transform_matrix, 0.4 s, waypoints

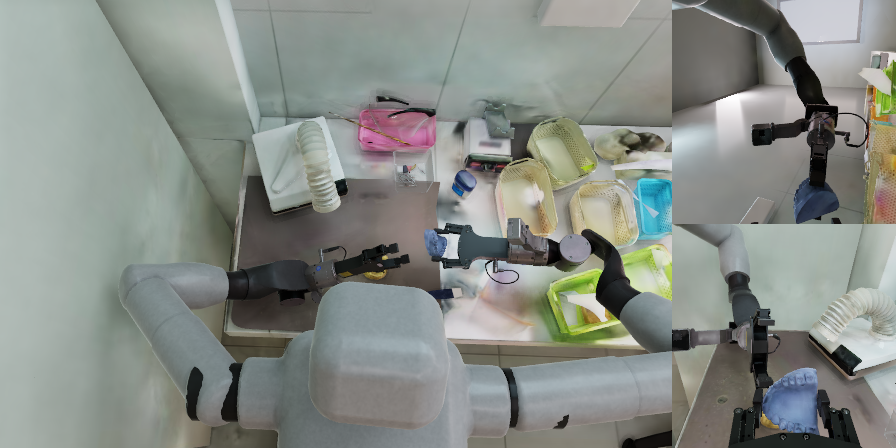R 309 -156 177, 10 98 -15, 99 -10 5, 53. L 287 -67 176, 16 -90 40, -1 -40 -91, 70. Camera -31 46 1202, 35 1 -94, 2 -100 -1
right matrix: -0.033 0.994 0.105 0.309 0.159 -0.098 0.982 -0.156 0.987 0.049 -0.154 0.177; gripper: 0.053
left matrix: -0.987 -0.011 0.163 0.287 -0.145 -0.403 -0.904 -0.067 0.075 -0.915 0.396 0.176; gripper: 0.070

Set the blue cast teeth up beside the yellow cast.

right matrix: -0.040 0.999 -0.010 0.311 0.505 0.029 0.862 -0.135 0.862 0.029 -0.506 0.127; gripper: 0.012
left matrix: -0.986 -0.015 0.169 0.283 -0.149 -0.398 -0.905 -0.040 0.081 -0.917 0.390 0.163
